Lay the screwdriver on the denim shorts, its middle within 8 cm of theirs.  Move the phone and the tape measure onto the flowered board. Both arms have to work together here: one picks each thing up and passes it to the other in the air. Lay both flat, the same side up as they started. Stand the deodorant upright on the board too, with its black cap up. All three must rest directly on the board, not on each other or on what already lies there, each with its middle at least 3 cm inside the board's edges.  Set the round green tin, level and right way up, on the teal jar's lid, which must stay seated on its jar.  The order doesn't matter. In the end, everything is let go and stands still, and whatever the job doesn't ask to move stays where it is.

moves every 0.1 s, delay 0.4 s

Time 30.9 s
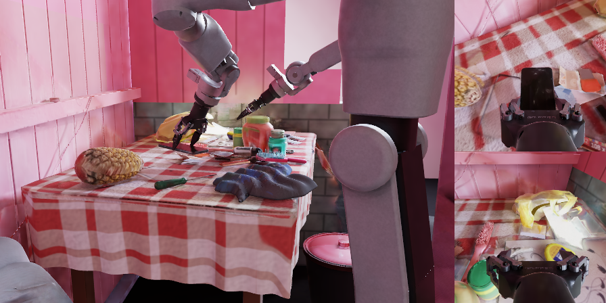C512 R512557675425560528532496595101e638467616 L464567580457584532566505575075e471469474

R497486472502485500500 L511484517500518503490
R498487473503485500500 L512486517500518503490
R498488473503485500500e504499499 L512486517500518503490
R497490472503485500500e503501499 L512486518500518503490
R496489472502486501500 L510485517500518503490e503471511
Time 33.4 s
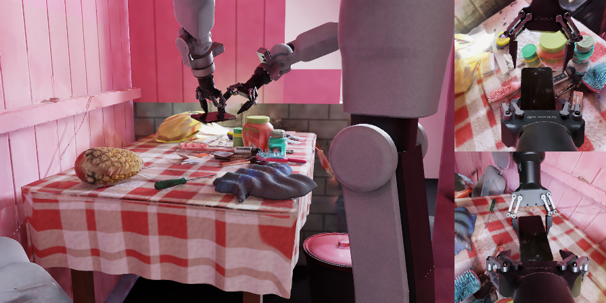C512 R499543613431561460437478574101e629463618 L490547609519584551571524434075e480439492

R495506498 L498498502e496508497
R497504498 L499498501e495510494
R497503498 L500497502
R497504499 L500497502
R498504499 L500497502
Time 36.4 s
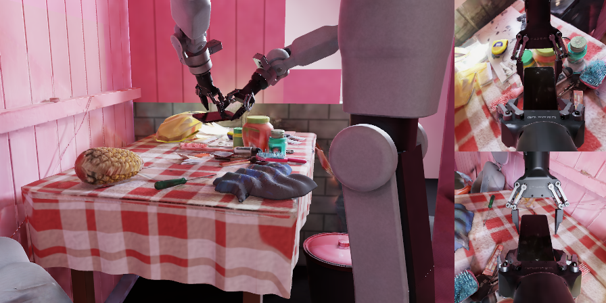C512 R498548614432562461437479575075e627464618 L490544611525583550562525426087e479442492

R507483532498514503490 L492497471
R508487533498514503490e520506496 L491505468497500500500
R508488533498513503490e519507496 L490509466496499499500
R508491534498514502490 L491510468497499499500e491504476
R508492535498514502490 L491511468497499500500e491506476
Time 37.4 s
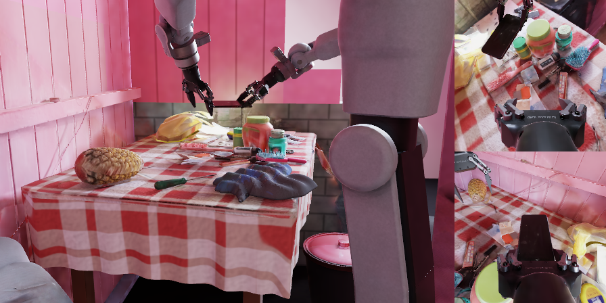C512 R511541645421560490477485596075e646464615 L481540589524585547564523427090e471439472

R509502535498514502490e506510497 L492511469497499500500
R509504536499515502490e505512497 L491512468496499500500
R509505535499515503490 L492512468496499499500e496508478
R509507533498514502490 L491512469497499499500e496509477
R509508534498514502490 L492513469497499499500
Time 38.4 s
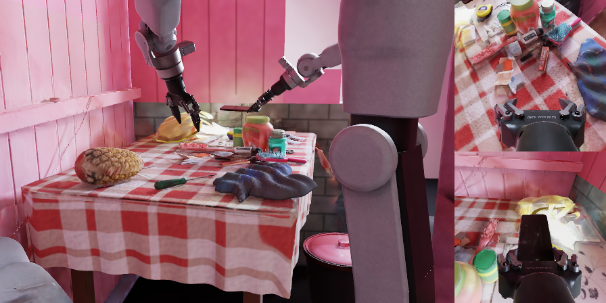C512 R522550678424560527528493596075e649470613 L471549562524588541567516427090e467442453

R508512532499515502490 L492511468497499499500e500508478
R507512532499514502490e488518498 L493512469497499499500
R508513533499514502490e486519498 L494512469497499499500
R508513533498515502490 L493512468496499499500
R509513533499515502490 L491511468496499499500
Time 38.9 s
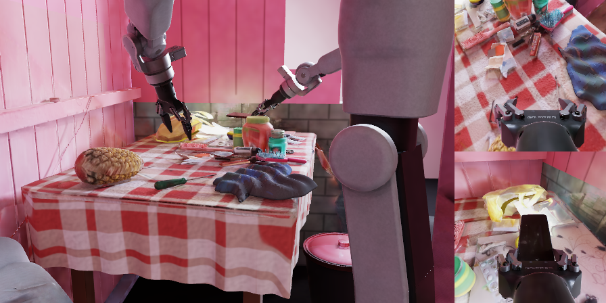C512 R527560693434561543552496585075e645475614 L466554548524589538568513428090e467443443

R508513532499515502490 L492511470497499499500
R508512531499515502490 L492510472497499499500e502507483
R504505521500510501490 L496507481
R504505517500507501490 L498506486
R503507516500506502490 L496506485498499499500
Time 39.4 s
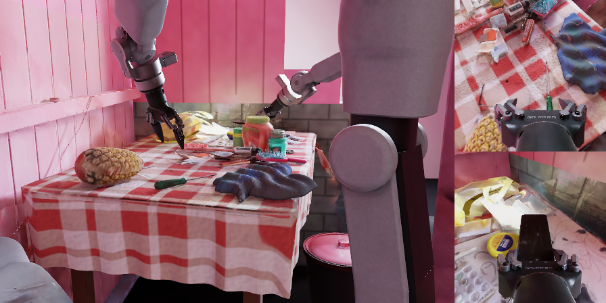C512 R533570708446563556572500570075e637482613 L462558534524590535570509429090e467444435

R503507514500505501490 L497507485497499499500
R501505510501503501490 L497507487497499500500
R500504508 L497506487
R500504507 L498506487497499499500
R500500506 L500504491
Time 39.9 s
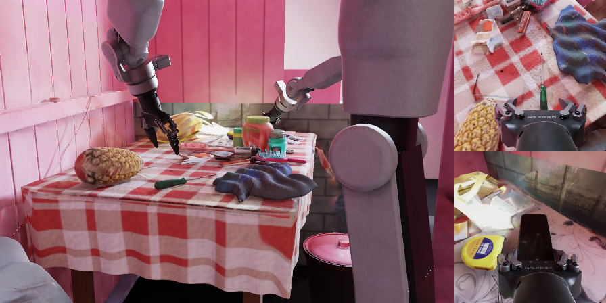C512 R535577716454564562581501559075e629487612 L459560527525591533570507429090e468446430

R500499505 L498504493
R499501504 L498504491498499499500
R499502503 L498505490497499499500
R499501503 L498505490497499500500
R499500504 L498505491497499500500
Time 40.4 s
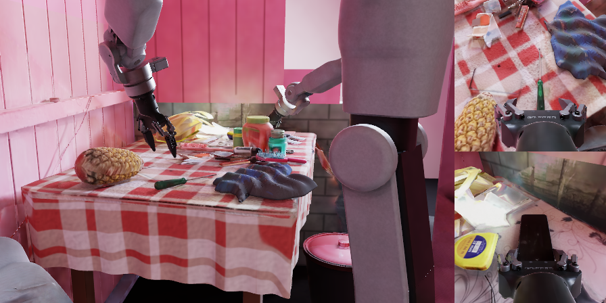C512 R536581718455564562582501557075e625490612 L458561524525592531571505430090e468446429

R499499504 L499504493
R499498502 L500503495
R500498501 L500503496
R500498501 L500503496
R500498501 L500502497
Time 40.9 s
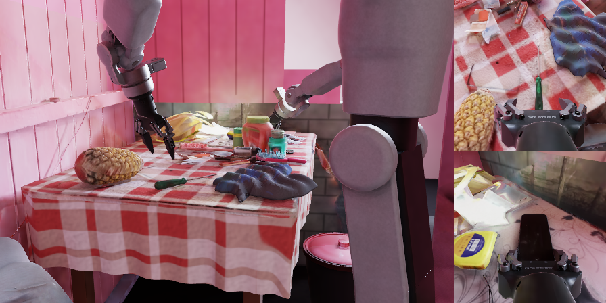C512 R536583718455563563582501557075e623491611 L457562521525592529572503430090e468446429

R500498501 L500501498
hold
hold
hold
hold
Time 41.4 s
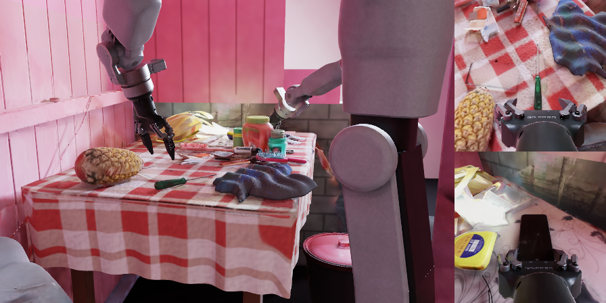C512 R536583718455563563582501557075e623491611 L457562521525593529572502430090e468446429

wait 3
R499499501500500501516
R499499501500500501516
R501494499500500500515
R502490497500500500506
R503480490
R504475483
R503475474499498498500
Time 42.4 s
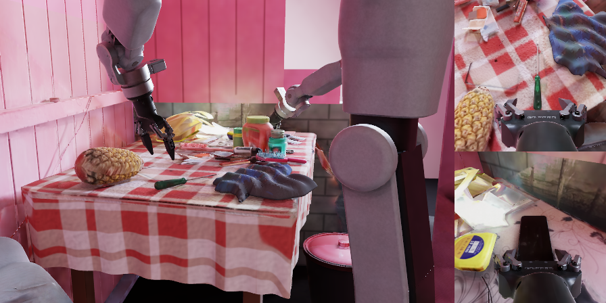C512 R536582719455563563582502557086e624491611 L457563520525593528572502430090e468446429

R502479468499496497500
R501483463499495497500
R504486463499496496500
R504488462499496495500
R503489461500496495500e524494496
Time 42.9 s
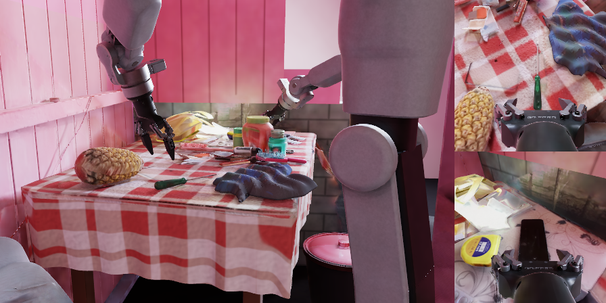C512 R540572712456563564582500557090e637485612 L457563520525593528572502430090e468446429

R505490461500496495500e523495495
R504491461499496496500
R505489462499496496500
R505489462499496496500
R505489462499496495500
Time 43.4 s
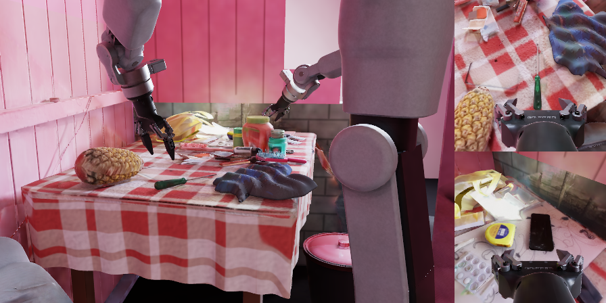C512 R543565696458567561579493561090e649479611 L457563520525593528572502430090e468446429

R505489463499496495500
R504488463500496496500
R505488464500496496500
R505489462499496495500
R505489463499496495500
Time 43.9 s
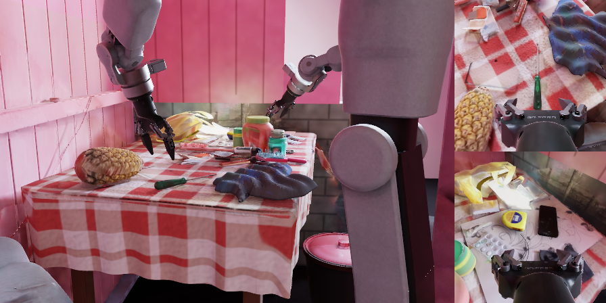C512 R546560678461571558575488565090e658475609 L457563520525593528572502430090e468446429

R503489463500496496500
R503489463500496496500
R502491461499496496500
R501491462500496496500
R500493462500496495500
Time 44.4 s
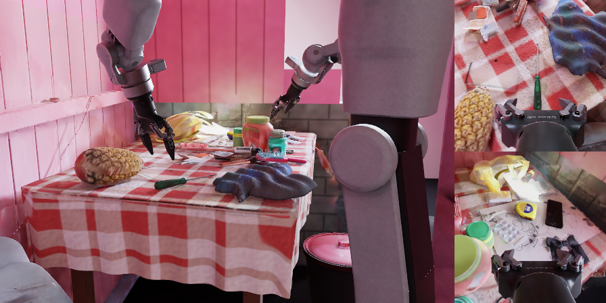C512 R550554661464574556570482569090e663471608 L457563520525593528572502430090e468446429

R498494461499496495500
R495496460499496496500
R493497460500495496500
R490500461500495495500e479502509
R488503461499496495500e473502511
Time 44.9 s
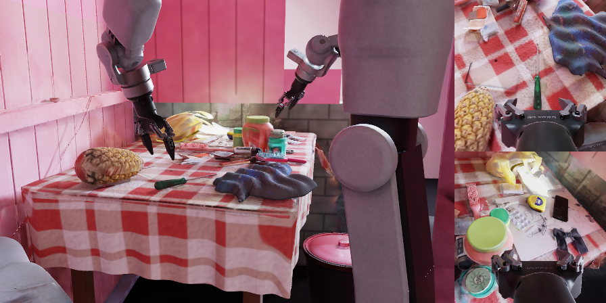C512 R552550643468577554565476572090e664470607 L457563520525593528572502430090e468446429

R485505463499496495500
R483507465500496495500
R479511468500496495500
R477514469499496496500e457503509
R476516474499496495500e454498508
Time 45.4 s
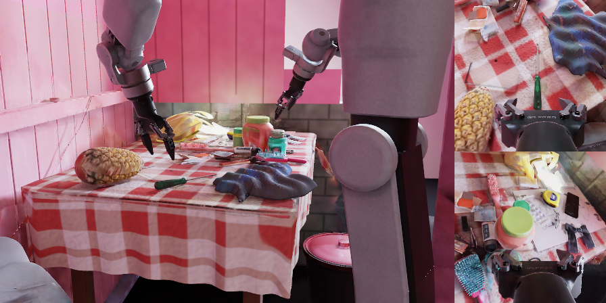C512 R548549626471580552559472576090e655472611 L457563520525593528572502430090e468446429

R478515479500496495500
R485510488500498497500
R488510489500498497500e472493503
R488510489500498496500e469488503
R488508490501498497500
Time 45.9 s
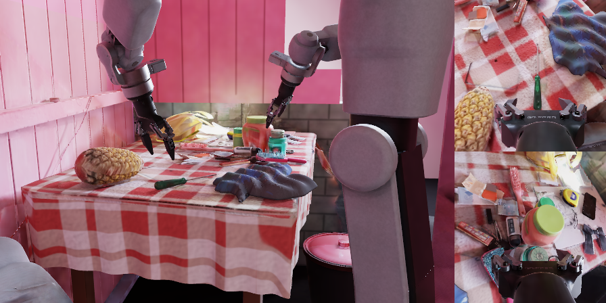C512 R537555611475583550552468579090e636475615 L457563520525593528572502430090e468446429

R490507493501498497500
R492508493500498496500e476487501
R493507494500498496500e476481501
R495502499
R496503498500499498500
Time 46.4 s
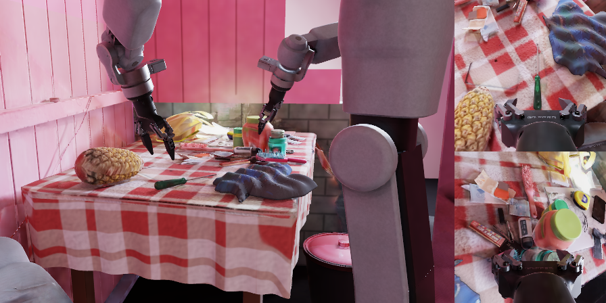C512 R531559605477584549548465581090e623473616 L457563520525593528572502430090e468446429

R496505496500498497500e483483499
R495505496500497496500e478477499
R496503499501498496500
R496503499501498497500
R498503499e489488498
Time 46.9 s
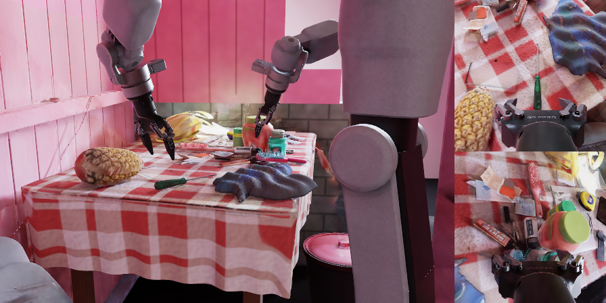C512 R528561602480585548544464582090e614468617 L457563520525593528572502430090e468446429

Re493488499
hold
hold
hold
hold
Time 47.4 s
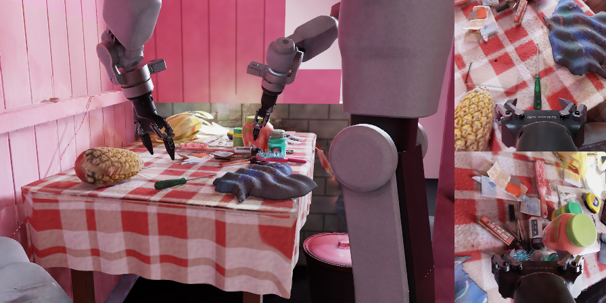C512 R527562601482586548540462583090e607462616 L457563520525593528572502430090e468446429

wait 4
R500504502500500501460 L501504500500500500460
R500508504501500503460 L502508501500501500460
R501517509502501504468e499498500 L504518503500501500466
R501524512502501504486e498501500 L504524505500501500485
R500525516502500502500 L505525505500501499495
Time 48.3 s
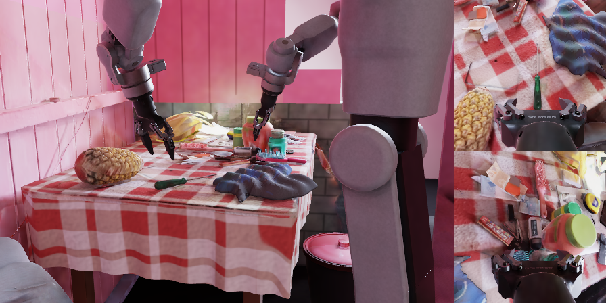C512 R526562601482586548539461583085e606461616 L457563520525593528572502430085e468446429

R500524514 L504522505500501500500
R500516510 L502514503
R499512508 L503511503
R497512507 L502512503
R499510506 L503510502
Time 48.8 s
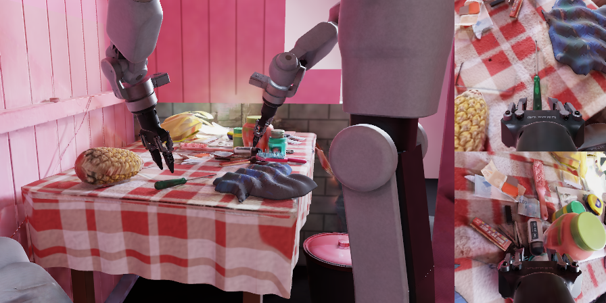C512 R525571606477583550542462582049e606462616 L459572522526593528571501429047e467450434

R499509505e495499499 L502508502
R498508504e495498499 L501507503
R499507506 L502507503
R499506505 L501506503e500508501
R499507504 L501506503e500508501
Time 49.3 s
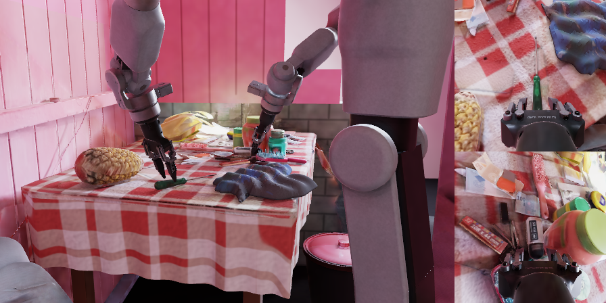C512 R524577610477583551542462582049e606465615 L461578523525593527570502429047e466452437

R499505503 L501504502
R499504503 L500504501
R500504502 L500504503
R501503501 L500502502
hold
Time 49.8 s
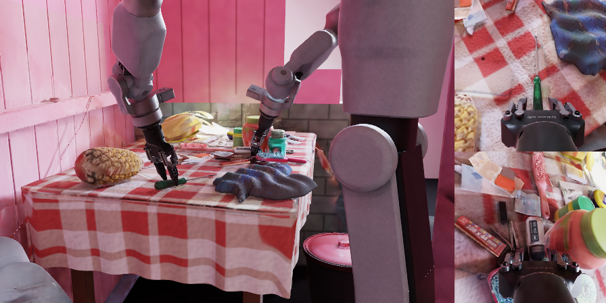C512 R524580612477583551542462582049e604465615 L462581524526593527570501429046e466455438

hold
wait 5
R500500500500500501460 L500500500500500500460
R500500500500500501460 L500500500500500500460
R501500499500500500462 L500500500500500500465
R500500498500500500465 L500500500500500500480
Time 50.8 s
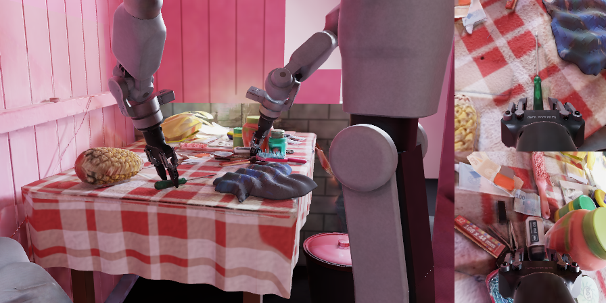C512 R523582613477583551542461582049e604466615 L462582524526593527570502429046e466455438

R501495497500500500465 L500496500500500500480
R501491495500500500465 L500493500500500500480
R501478493 L501484500
R501468492 L503478501
R497462492 L509476502
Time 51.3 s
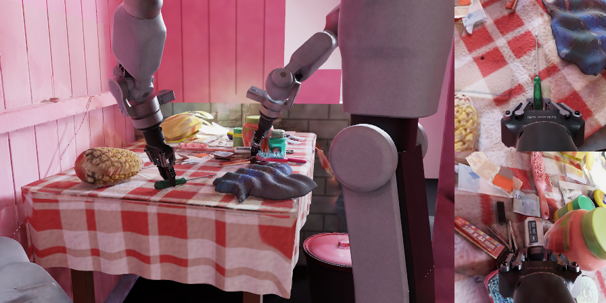C512 R524581613477583551543462582036e604465615 L462582524526593527570502429021e466455438

R496462492 L516477503
R493460496502496497490 L524482503
R491460498503493493490 L527486504
R487459501504493493490 L529491504500499499490
R486460503504493493490e480457490 L529493505e501503492
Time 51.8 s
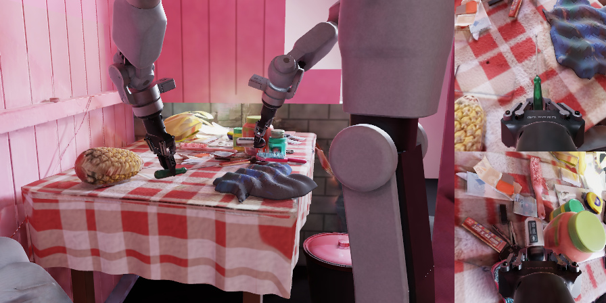C512 R526570609478583551542461582036e606459616 L463573524525593528571502429021e467452435

R487462509504492492490e481452488 L530495504e501505493
R489461517506492492490 L531497504500499500490
R494468525505493491490 L531499503
R497474530505493491490e490450481 L532499503500500499490
R501480536505494492490e479428465 L531500503500499499490
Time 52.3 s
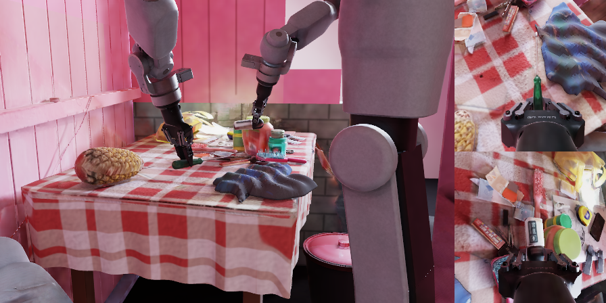C512 R523553607484585551527454585036e601445614 L475568526525593528572502431021e467450431

R504480541507494491490 L531500503
R507484544507494491490 L531499503500500499490
R508488542506493491490e475458457 L531499503500499500490
R509490542506493490490e476470462 L530499503
R509490543506493490490 L532499503e498494511
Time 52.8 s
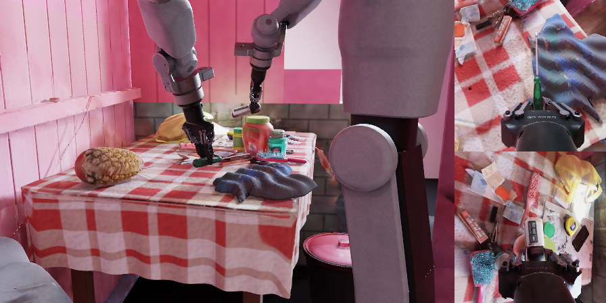C512 R523542618491584553507447585036e594421604 L488568528524593529574502433021e467451431

R509493541505494491490 L528499503500500499490e498491513
R510495539505494491490 L524499501499499500490
R509497538505493491490 L519500500
R510498538505493491490 L519500501500500500490
R511500537504494490490e488506495 L515500500500499500490e499489511
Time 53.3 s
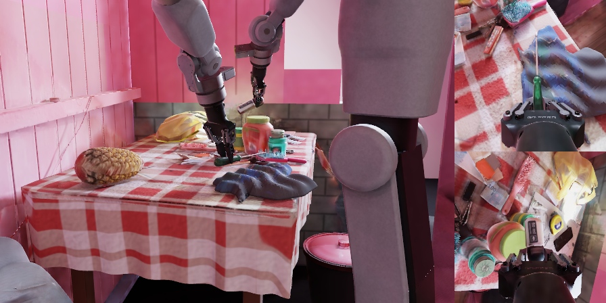C512 R528539637498581559486442580036e584405588 L502567530524593530576502435021e467452433

R511501536504494490490e487507495 L515500500e499484514
R509500537504493491490 L510499500500500500490
R510501536504493491490 L509500500500499500490
R511502536504493491490 L507500499e500487511
R510503535504493491490 L507500499500499499490e501482514
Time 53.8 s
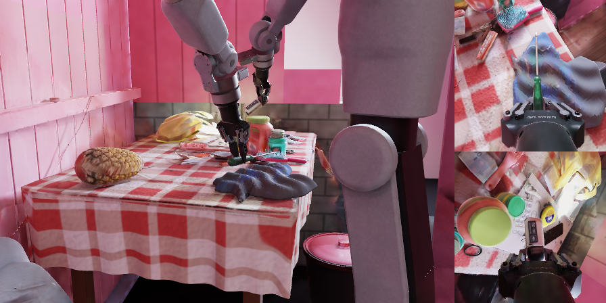C512 R535539654504577564466441573036e578407585 L510567531523593530578501437021e466449438

R511503536504493491490 L503499499
R511503536504493490490e500516513 L501500498
R512504535504493490490e504517516 L502500499e502486512
R512505534504494492490 Le503481515
R511506533504493491490
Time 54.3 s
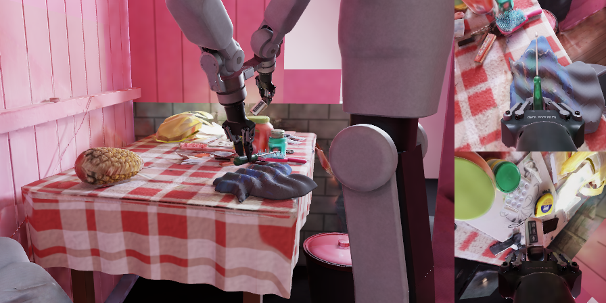C512 R541541671509572569447445564036e574412586 L513567531522592531579501439021e467444443

R513505535504493490490
R512506535504493490490e509519519 Le503485513
R512505535504493491490e515520523 Le504481517
R513508532503494493490 L498500500
R511508532503493491490
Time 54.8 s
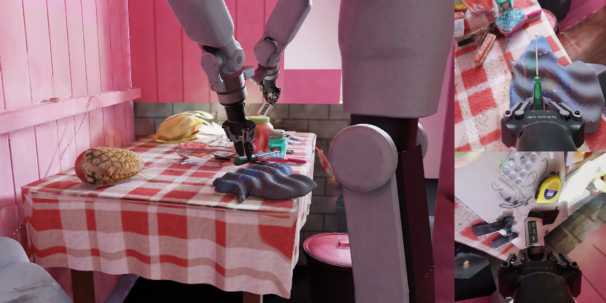C512 R548544688512566574430453553036e573421591 L513567531522592531579502439021e467439446

R513507534504493490490
R513506535504493490490e514523518 Le505484515
R512506534504493491490e520523521 Le505482516
R514508533503494493490 L498499500
R511508532503493491490
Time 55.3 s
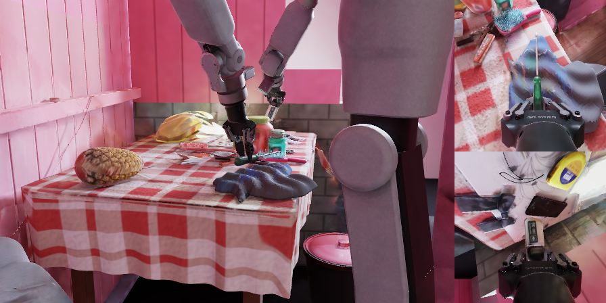C512 R555548704513560579416464541036e575431598 L513567531523593531579501438021e468436449

R513506534504493490490e513527513
R514505535504493490490e518528515 Le504489511
R514508531503494493490 Le504488512
R506504520503496496490
R505504517503496495490
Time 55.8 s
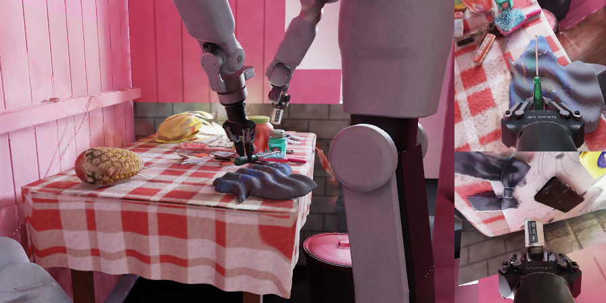C512 R562551721512553584406478526036e579443604 L513567531522593531579501439021e469432452

R504505517502495494490e512519507
R505505515502496495490e515517508
R504507510 Le503493508
R500507507 Le503493508
R499507506
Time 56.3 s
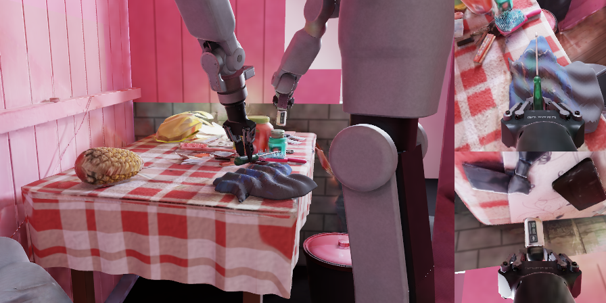C512 R567555732510547588402490516036e584454608 L513567531522593531579501439021e470429454

R500503504
R499503502e507506503
R498504502e507507503
R499506501
R498504501
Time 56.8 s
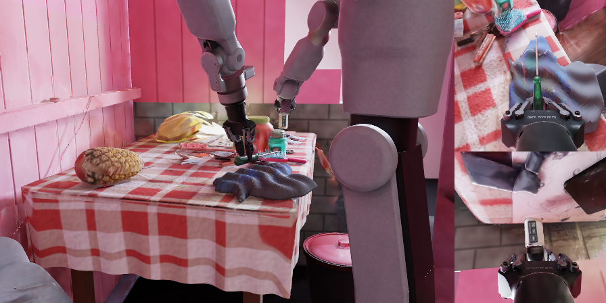C512 R570559736510546588401493515036e588461610 L513567531522592531579501439021e471428456

R498503501
R498501501 Le502496505
R497500501 Le502496505
R497498501
R497498501
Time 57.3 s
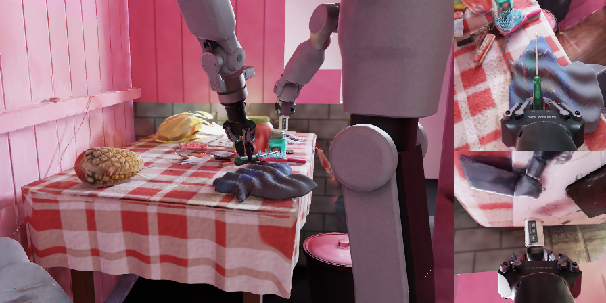C512 R570561736510546588401493515036e589465610 L513567531522592531579501439021e471427456

R497499500
R497499500
R498499501
hold
hold
hold
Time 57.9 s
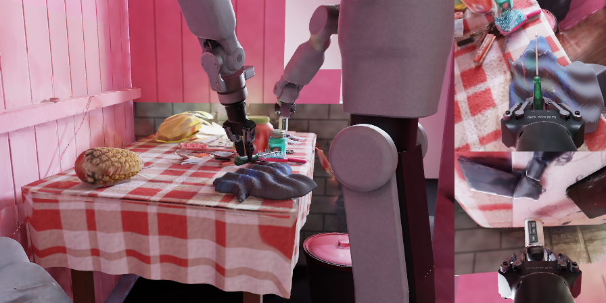C512 R570562737510546588401492515036e589465610 L513567531522592531579501439021e471427457

hold
R500502500 L500503500
R500504500 L500507500
R500506500 L500510499
R499506500 L499510499
R499504501 L499508500
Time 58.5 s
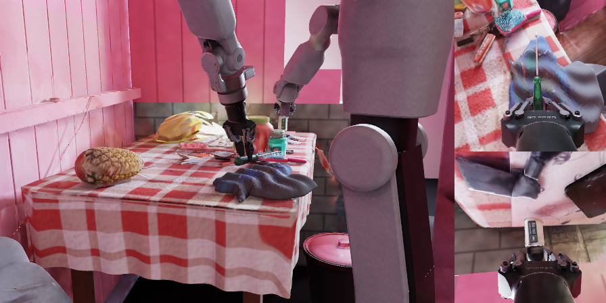C512 R569562737509546588401492515036e589466610 L513567531522592531579501439021e471427458

R499503501 L499508500
R500503501 L499508499
R500502500 L499506499
L499505499499500501490
L499505500
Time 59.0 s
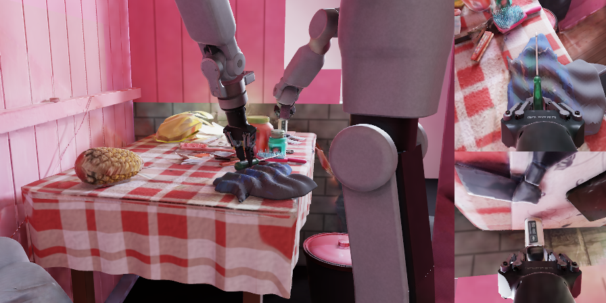C512 R569564737509546588401492514036e589468610 L514570531523592531579501439021e471429459

L500503500
hold
hold
hold
hold
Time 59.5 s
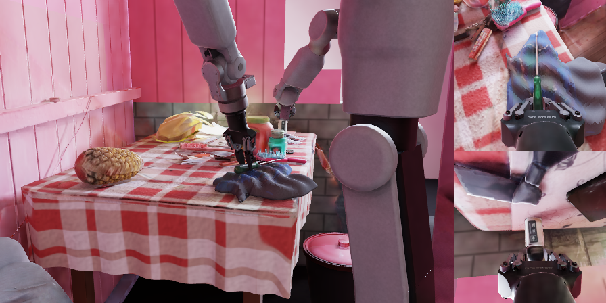C512 R569565737509546588401492514036e589469609 L514573531522593530579501438021e471430461

hold
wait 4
R499500500500500499535 L500500500500500500528
R499500500500500499535 L500500500500500500528
R499498495500500500532 L500496499500500500524
R502495491500500500514 L500492499500500500508
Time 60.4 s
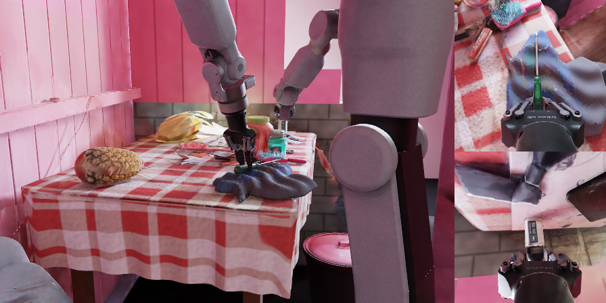C512 R569565737509546588401492515036e589469609 L514573531522593530579501439021e471430461

R501489482 L499480498
R500485475 L499471497
R499478472 L498464497
R499473471 L499461495
R500468476 L499464496
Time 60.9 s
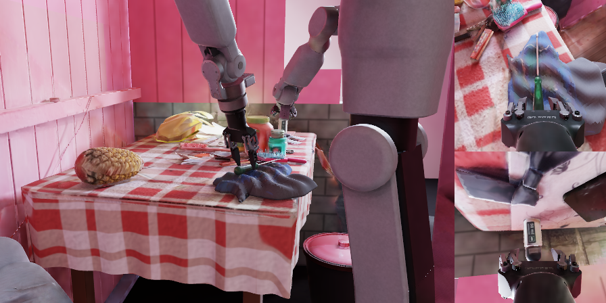C512 R568563734509546588401492514069e589465610 L513571531521593530579502439047e471428459

R500468479 L500468496
R501476487e509473499 L501478496
R500484492e509484501 L501486497
R502494496 L501494497
R501498498 L500498498e503495501
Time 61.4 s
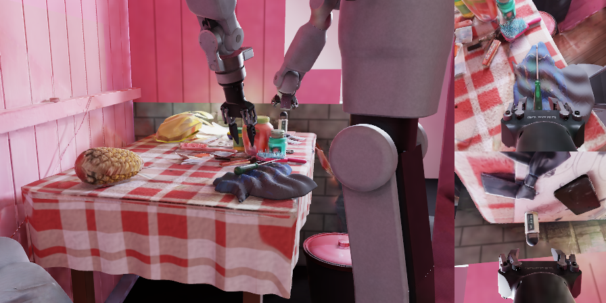C512 R567550722509546588401492514069e589445609 L512553530521593530579502439048e474418450

L501500498e502496502
hold
hold
hold
hold
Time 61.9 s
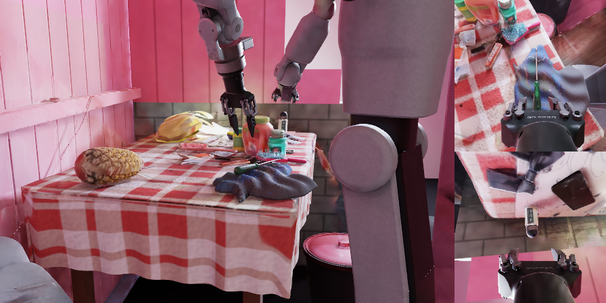C512 R567545719509546588401492514069e591438609 L512549529522593530579502439048e476414447

hold
hold
hold
hold
hold
